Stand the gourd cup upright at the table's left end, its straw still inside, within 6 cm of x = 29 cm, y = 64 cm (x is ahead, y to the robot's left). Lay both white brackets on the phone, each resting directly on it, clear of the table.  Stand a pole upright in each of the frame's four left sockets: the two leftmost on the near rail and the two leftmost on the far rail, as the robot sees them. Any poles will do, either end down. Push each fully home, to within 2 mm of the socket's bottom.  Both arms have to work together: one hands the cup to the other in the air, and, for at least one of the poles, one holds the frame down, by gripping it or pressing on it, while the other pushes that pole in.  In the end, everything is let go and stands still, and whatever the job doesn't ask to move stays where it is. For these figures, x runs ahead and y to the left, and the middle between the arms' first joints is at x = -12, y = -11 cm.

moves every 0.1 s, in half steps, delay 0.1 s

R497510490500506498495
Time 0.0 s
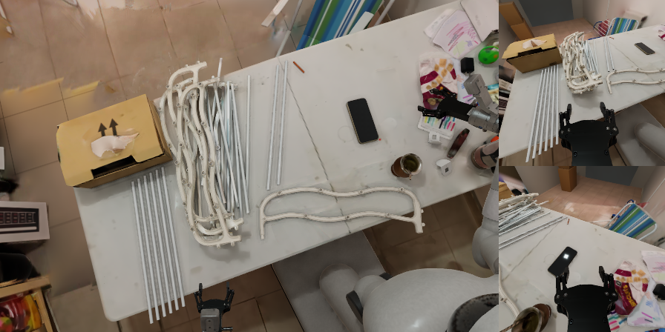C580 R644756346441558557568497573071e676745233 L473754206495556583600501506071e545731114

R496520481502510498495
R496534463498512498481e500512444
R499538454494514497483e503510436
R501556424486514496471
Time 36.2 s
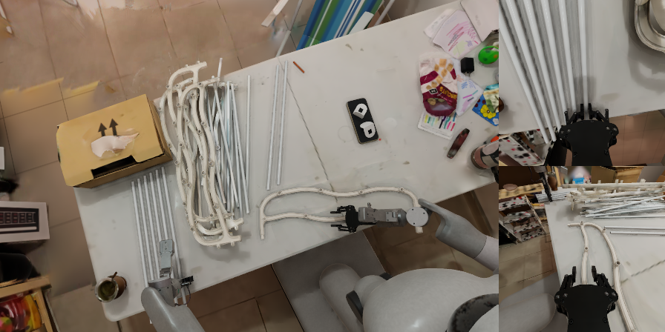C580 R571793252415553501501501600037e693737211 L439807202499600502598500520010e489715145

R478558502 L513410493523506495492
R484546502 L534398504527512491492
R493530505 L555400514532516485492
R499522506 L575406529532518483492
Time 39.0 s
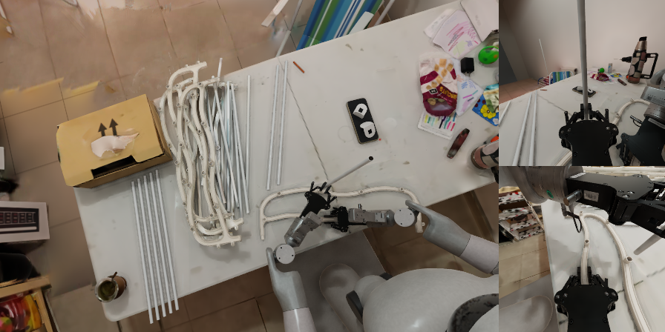C580 R568805252415553501501501600015e687741212 L564774281556500583583499444010e539751152

hold
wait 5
L502510496
L505518494
L505522494
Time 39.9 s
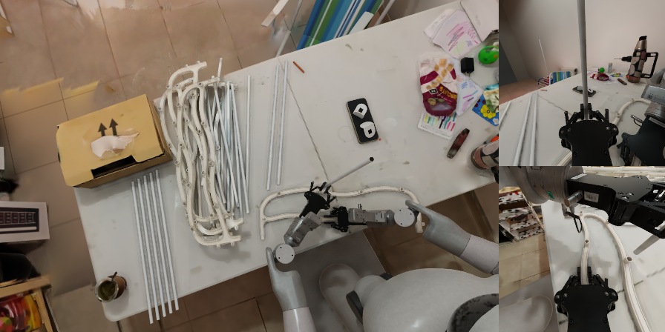C580 R568805252415553501501501600015e687741212 L564775281556500583583500444010e539751152

L507524495
L504520498
L502516500
L502514500
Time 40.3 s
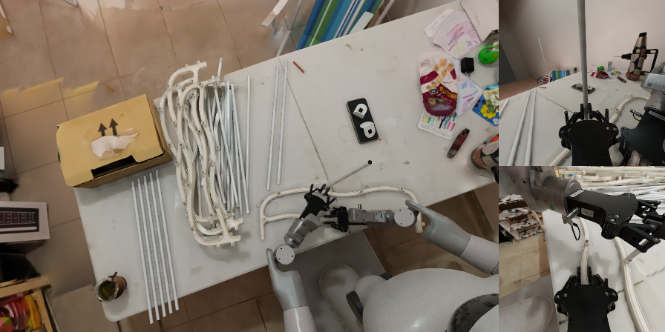C580 R568805252415553501501501600015e687741212 L564779280556500583583500444010e540751153

L502514500
L502510500
L500506500
hold
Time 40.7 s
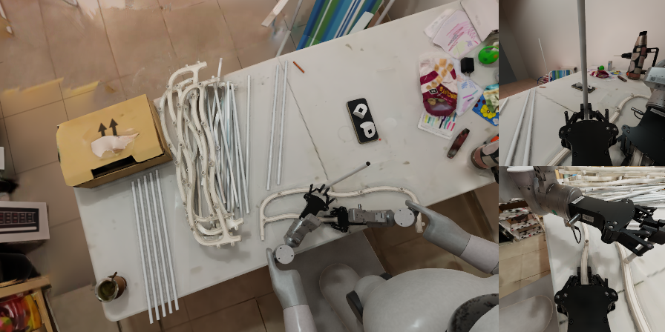C580 R568805252415553500501501600015e687741212 L564781281556500583583500444010e540752154

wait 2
L500508498
L500514498
L500518498
L500520498
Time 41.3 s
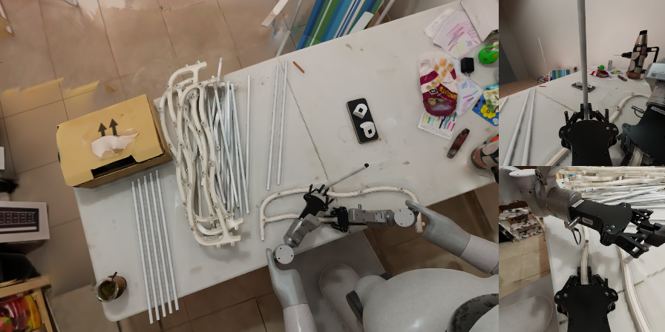C580 R568805252415553500501501600015e687741212 L564783280556500583583500444010e540752155

L500520498
L500520498
L500514498
L500512498
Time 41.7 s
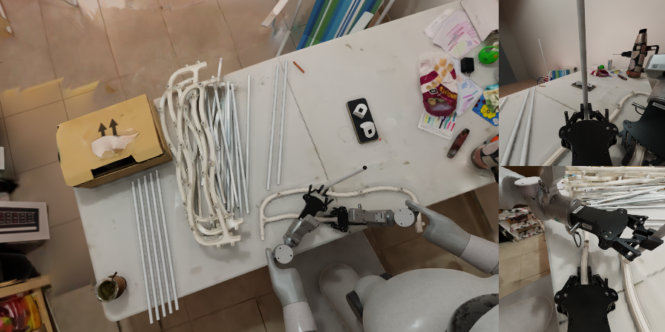C580 R568805252415553501501501600015e687741212 L564785280556499583583501444010e540752156

L500512496
L500512496
L500512496
L500512496
L500512496
L500512496
L500512496
L500512496
L500512496
L500512496
L500512496
L500512496496500500521
L500512496496500500521
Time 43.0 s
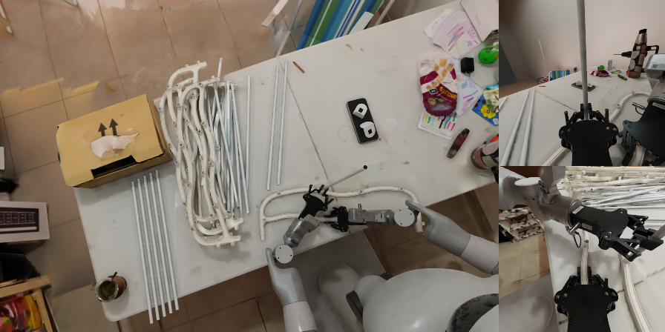C580 R568805252415553501501501600015e687741212 L564785280556499583583500444011e540752156

L500506498498500500517
L498498500500500500505
hold
hold
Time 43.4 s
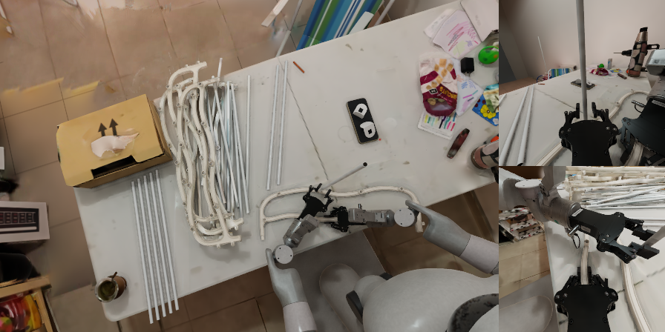C580 R568805252415553501501501600015e687741212 L564787280556500583583499444030e540752156

hold
L493496489
L484492478
L465488454
L451484436496498500500
L425496415476496501500
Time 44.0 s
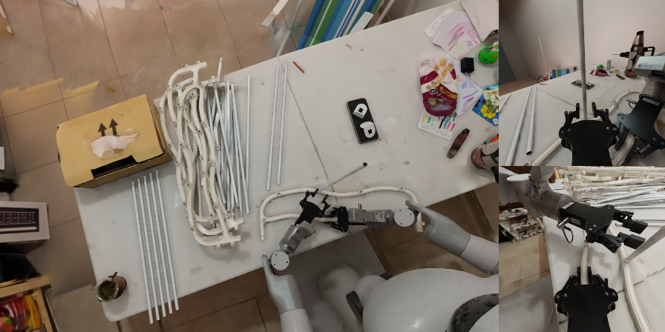C580 R568805252415553501501501600015e687741212 L560784273556500583583499444030e537750149

L408504403460498502500
L399510400455498503500
L398514406455496503500e456446429
L394516408455496503496e458448445
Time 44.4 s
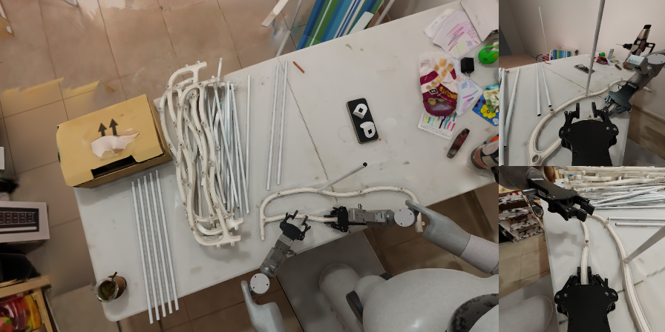C580 R568805252415553501501501600015e687741212 L541786254554524581584483449030e527740132

L389516411455496505500
L387518417455496507495
L386518419455496509500
L382518422456494511500
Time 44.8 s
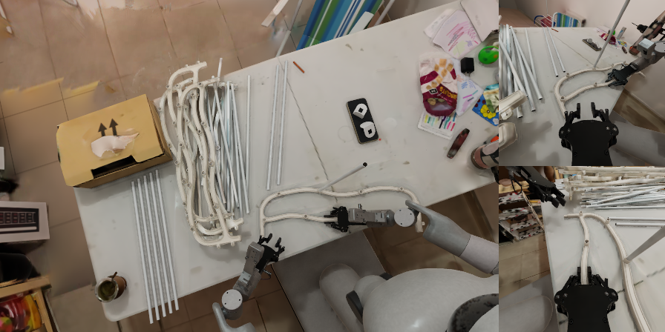C580 R568805252415553501501501600015e687741212 L518790236551551569586469460026e517729124

L380516424456492511500
L377514430456492513500
L373510433456492515500
L368504439458490519495
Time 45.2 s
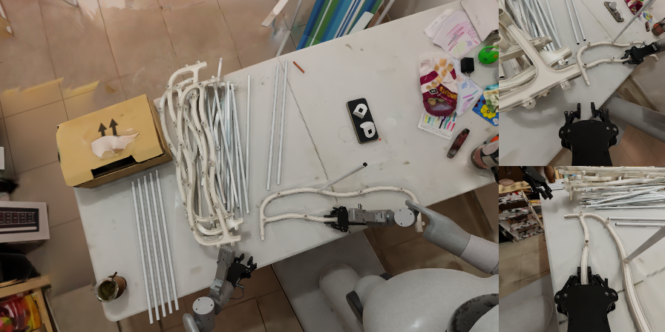C580 R568805252415553501501501600015e687741212 L494794220542575550591465476025e504718123

L368502443459488522495
L369500445461486522495
L367496449461484524500
L366494453463480526500
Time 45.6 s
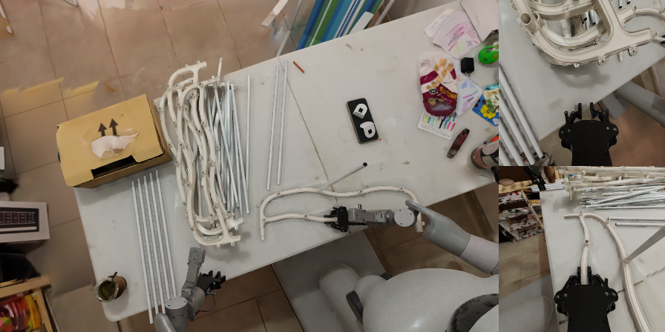C580 R568805252415553501501501600015e687741212 L467795207526593527597475494020e493708129

L366492457467478526500
L383494465471480525500
L400494473477482522500
L433496484486486515500
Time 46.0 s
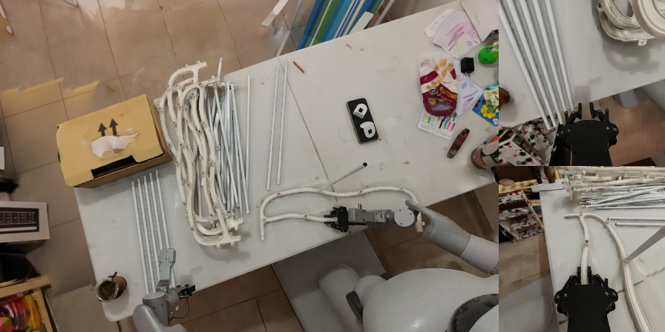C580 R568805252415553501501501600015e687741212 L441795197505600505599495513019e487705137

L460498494493490507500
L484500500
L496500502
hold
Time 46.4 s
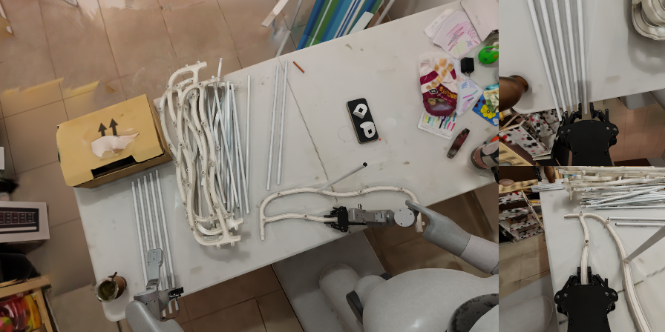C580 R568805252415553501501501600015e687741212 L433795195499600500598501519019e486706141

hold
L499514508
L500526514
L501544524
L497556528
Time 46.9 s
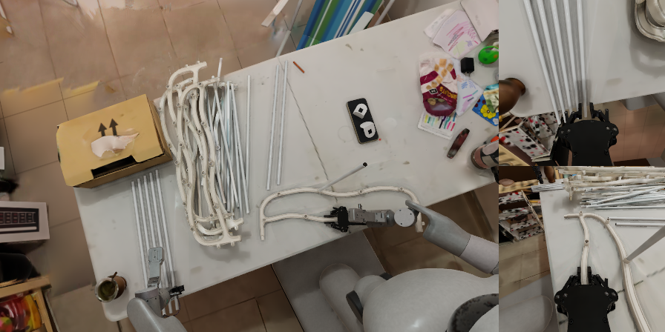C580 R568805252415553501501501600015e687741212 L433799196499600500598501519019e486709143

L502544520
L501528510
L496520502
L500520502
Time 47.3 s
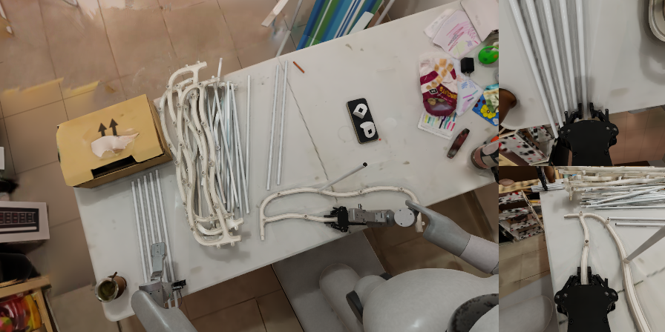C580 R568805252415553501501501600015e687741212 L433807199500600500598500519019e487714148

L500510502500500502482
L500504502500500500482
L502502502500500500491
L502502502500500500492
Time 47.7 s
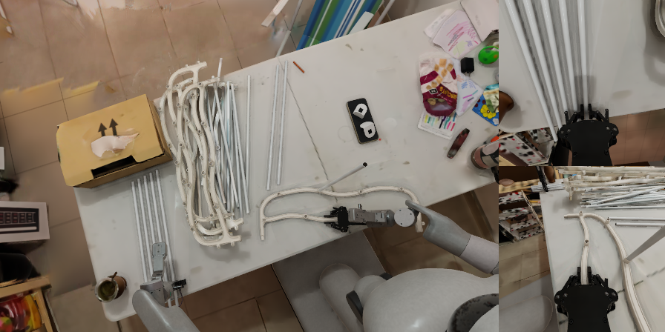C580 R568805252415553501501501600015e687741212 L433808199499600500598501519010e488715149

L502502502500500500492
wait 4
L502486498504500500491
L502472496506500501491
L501444488516502500491
L507424489527506497491
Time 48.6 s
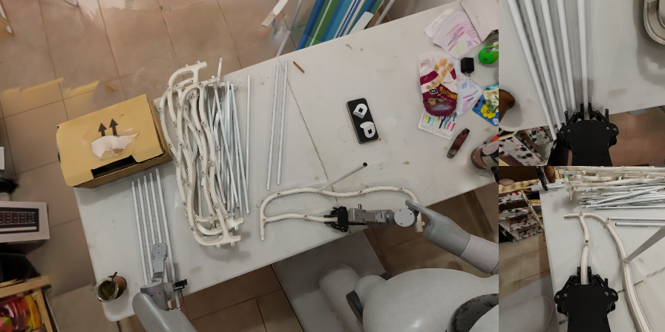C580 R568805252415553501501501600015e687741212 L434805200500600505598499519010e488713145

L522424486531512493491
L543434493536516488491
L564442499538518486491
L580444507538518486491
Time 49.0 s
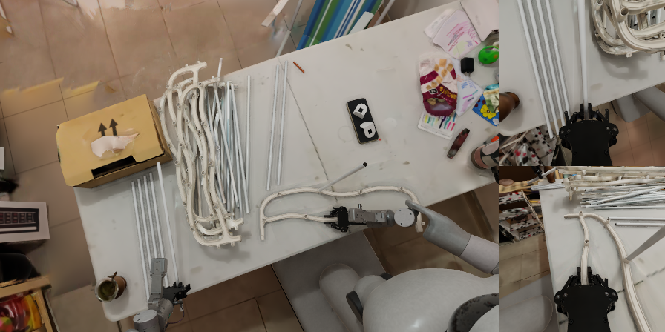C580 R568805252415553501501501600015e687741212 L442789201509594531599487508010e492705130

L602450520540516486491
L615454533542514489491
L624458542541512491491
L629462549541512491491e576528454
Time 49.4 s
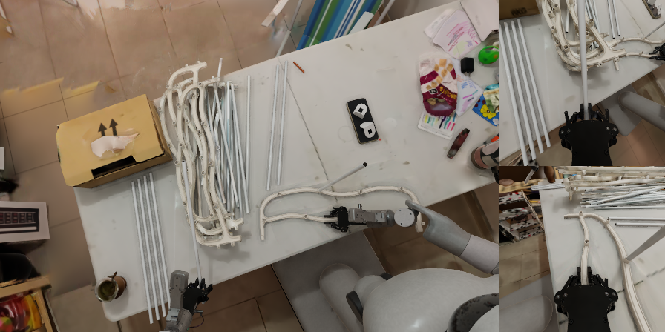C580 R568805252415553501501501600015e687741212 L463779207522580556597479491010e504709117

L631468553541510493491e572526464
L631476553539510496491
L632480557539510496491
L632482561539510496491
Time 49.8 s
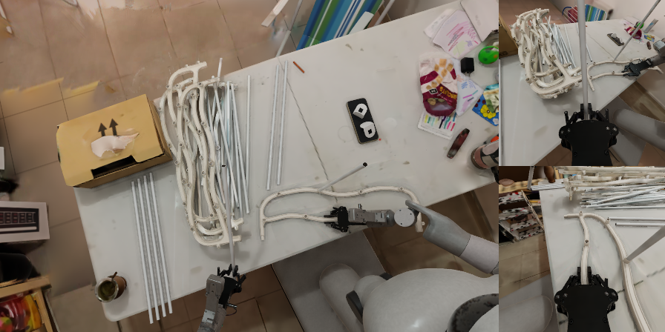C580 R568805252415553501501501600015e687741212 L490773218530559575595480478010e520716110

L632486565539508496491
L629488569539508496491
L626488575541510497491
L624490578542510499491
